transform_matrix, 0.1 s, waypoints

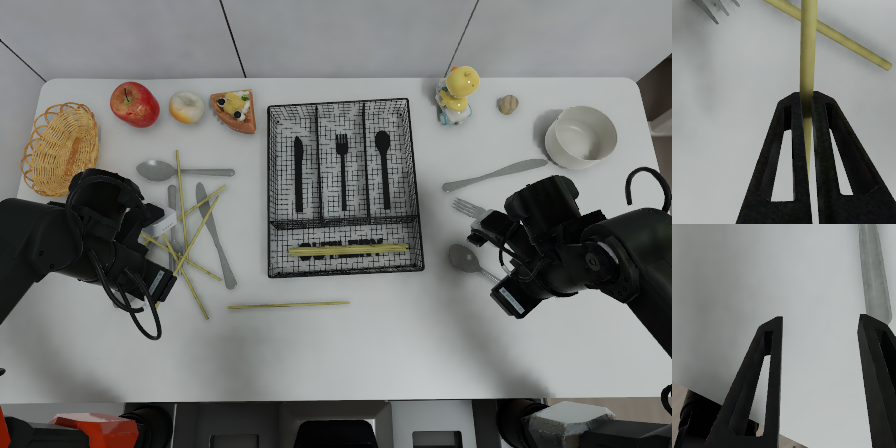R 220 -266 97, 0 0 -100, 63 -78 0, 26. L 235 258 73, -8 -18 -98, -43 -88 19, 3. Camera 147 1 699, 27 -1 -96, -2 -100 1
right matrix: 0.778 0.628 0.001 0.220 0.628 -0.778 -0.004 -0.266 -0.002 0.004 -1.000 0.097; gripper: 0.026
left matrix: 0.898 -0.433 -0.077 0.235 -0.439 -0.880 -0.179 0.258 0.010 0.195 -0.981 0.073; gripper: 0.003

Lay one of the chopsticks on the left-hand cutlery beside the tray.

right matrix: 0.781 0.624 0.002 0.221 0.624 -0.781 -0.005 -0.266 -0.002 0.005 -1.000 0.098
left matrix: 0.727 -0.686 -0.029 0.224 -0.686 -0.723 -0.082 0.223 0.035 0.080 -0.996 0.076; gripper: 0.000
